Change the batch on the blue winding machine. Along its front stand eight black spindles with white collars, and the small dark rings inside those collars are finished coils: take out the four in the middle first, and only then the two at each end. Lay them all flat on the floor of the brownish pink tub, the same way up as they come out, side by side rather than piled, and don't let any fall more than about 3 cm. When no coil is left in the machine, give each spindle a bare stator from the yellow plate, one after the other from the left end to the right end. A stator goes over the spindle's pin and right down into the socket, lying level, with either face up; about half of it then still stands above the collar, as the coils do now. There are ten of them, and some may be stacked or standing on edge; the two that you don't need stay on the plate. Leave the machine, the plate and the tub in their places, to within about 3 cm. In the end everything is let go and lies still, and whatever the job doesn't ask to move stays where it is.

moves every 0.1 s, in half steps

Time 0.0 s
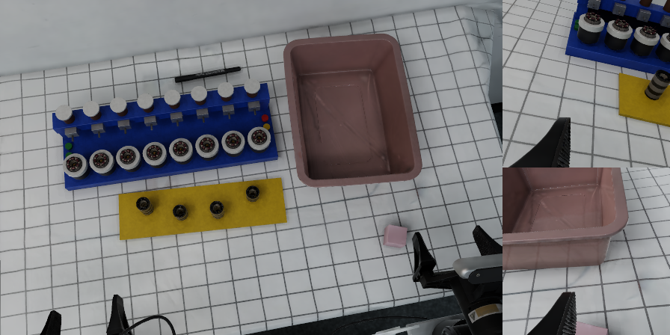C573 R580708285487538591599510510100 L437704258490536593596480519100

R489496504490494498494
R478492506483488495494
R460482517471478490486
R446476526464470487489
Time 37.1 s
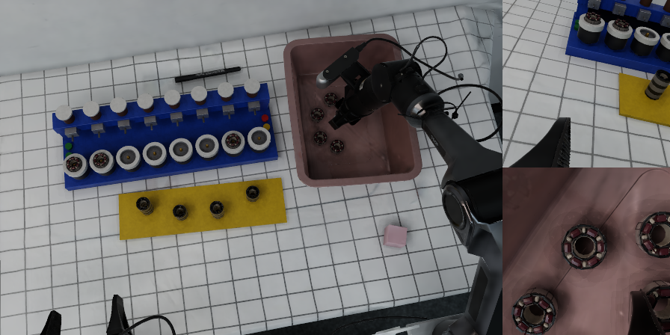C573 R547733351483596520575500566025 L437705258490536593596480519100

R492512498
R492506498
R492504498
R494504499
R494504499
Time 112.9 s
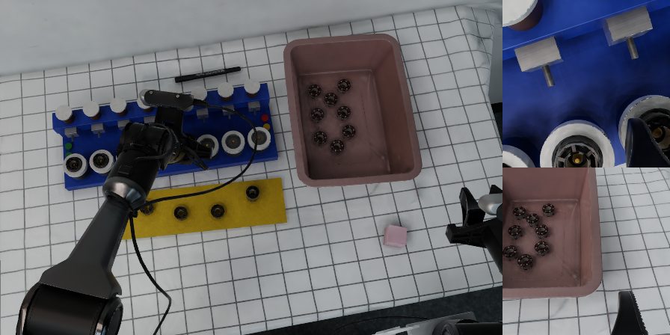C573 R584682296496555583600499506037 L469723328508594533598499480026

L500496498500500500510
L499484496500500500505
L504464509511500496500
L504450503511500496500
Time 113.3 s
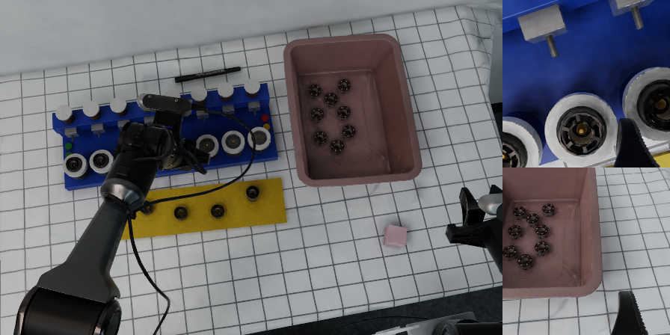C573 R584682296496555583600499506037 L467721324506596528598499480034

L502440498511500496500
L532448484511502496500
L563458471511504494500
L609476464514506492500
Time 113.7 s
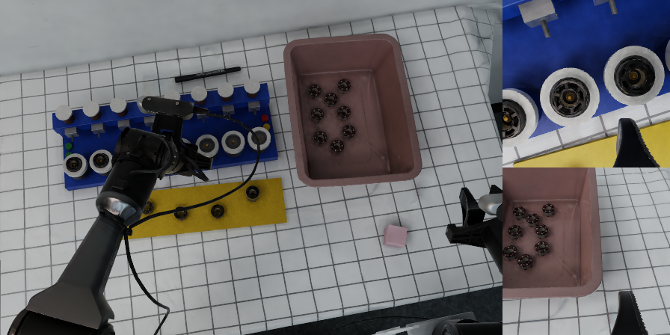C573 R584682296496555583600499506037 L471714319507595530598500479034

L646488463516508491500
L661498468520508490500
L664504472523510488500
L631534484521506488500
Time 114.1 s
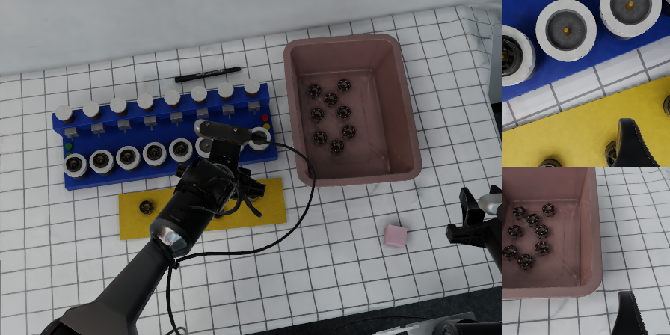C573 R584682296496555583600499506037 L491715311508594533597500474034

L599566494514504489500
L560572503510500490500
L539560509508500491500
L530528514510502490500
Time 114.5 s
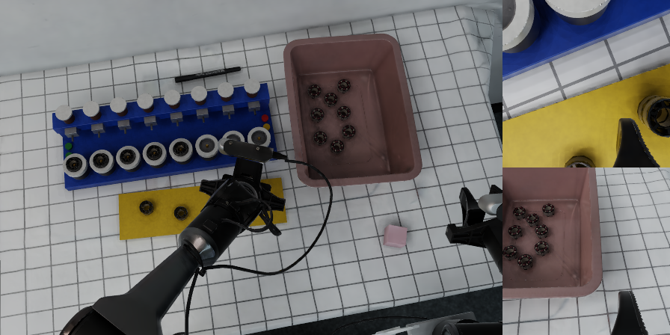C573 R584682296496555583600499506037 L500727308509593535597501474034

L530506516510502490500
L530496516510502490500
L528496514508502491500
L528496514508504489500
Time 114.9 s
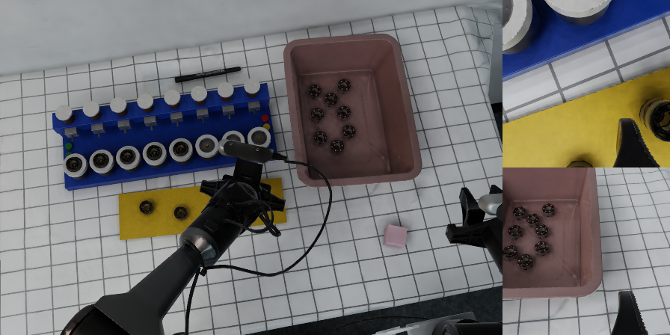C573 R584682296496555583600499506037 L500727308509593536597501474034

L528496514508504489500
L524494511508502491500
L517496505503502494500
L510498502
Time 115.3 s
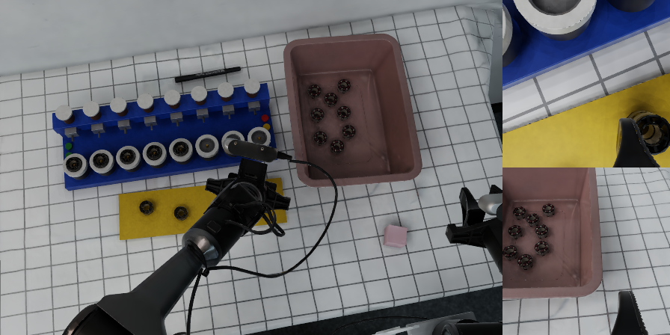C573 R584682296496555583600499506037 L503727310512591539596498473034

L504498503
L502498502
L502496502
hold
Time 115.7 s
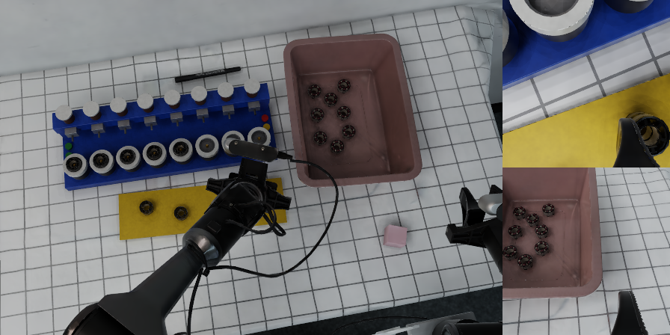C573 R584682296496555583600499506037 L503727310513591539596498473034

hold
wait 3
L496508501
L492518500498498502500
L492524500495498503500
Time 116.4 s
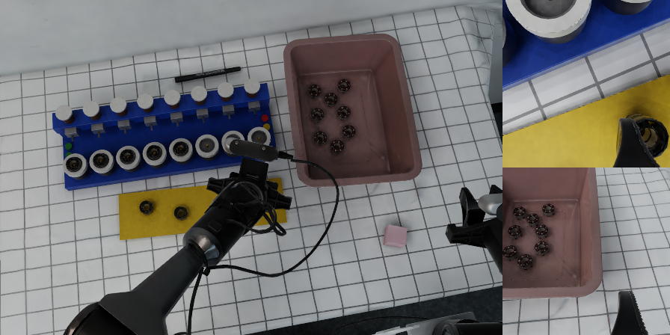C573 R584682296496555583600499506037 L504728310513591538596498473034

L493528497495500503500
L493522497
L494516499497500504500
L494512499
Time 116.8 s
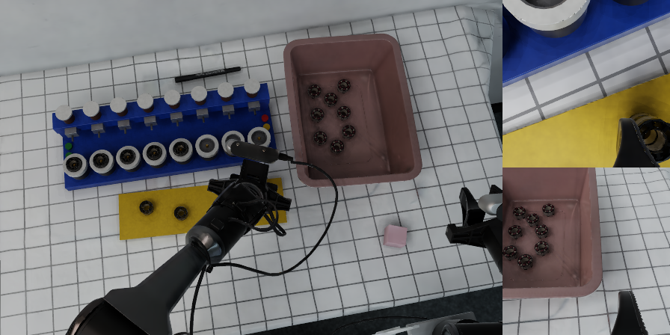C573 R584682296496555583600499506037 L503731310512592537596498472034

L494510497
L494506499
L494504499
L494504499
L494504499
L494502499
L496502499
L496502497
L496502497
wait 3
L498502500500500500480
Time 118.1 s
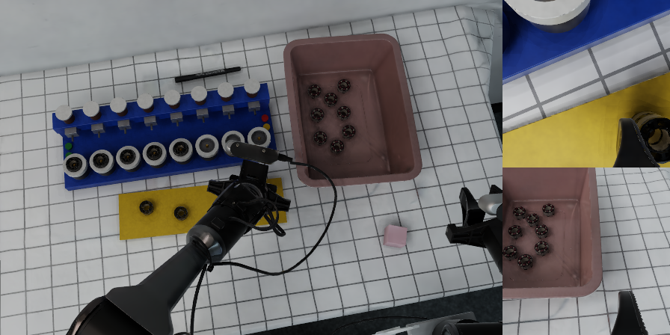C573 R584682296496555583600499506037 L503731309512593536596499472029

L498502500500500500480
L498502500500500500490
L500500500500500500490
L500500500500500500490
L500482500
L500462500
L490418508
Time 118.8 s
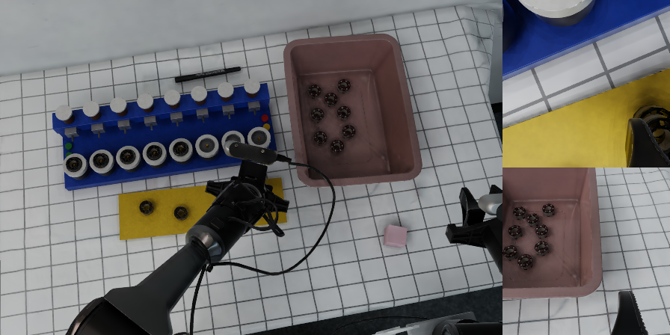C573 R584682296496555583600499506037 L502730309510593535596500473024

L486376522
L452388560503502494490
L418422588
L402464599
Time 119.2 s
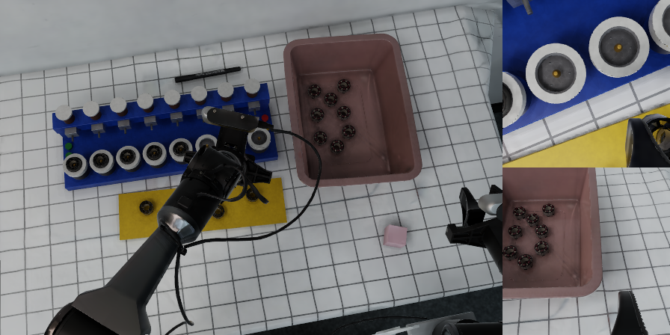C573 R584682296496555583600499506037 L492715320511593536596499473024

L404490598500504498490
L441514564
L475524536
L501516515
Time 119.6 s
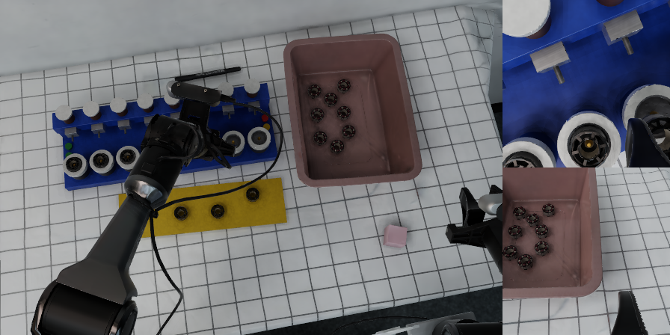C573 R584682296496555583600499506037 L479718329510594534596500472024

L512502510503504496490
L513494509505502497490
L513490509505502497490
L513490509505502497490
L511490508505502497490
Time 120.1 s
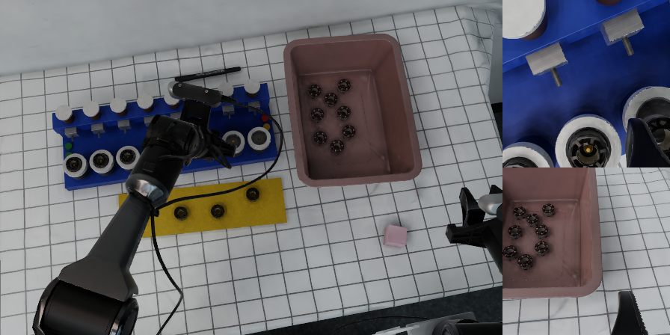C573 R584682296496555583600499506037 L480719329510594534596500472024

L511490508505502497490
L509492506
L507494505
L506496501
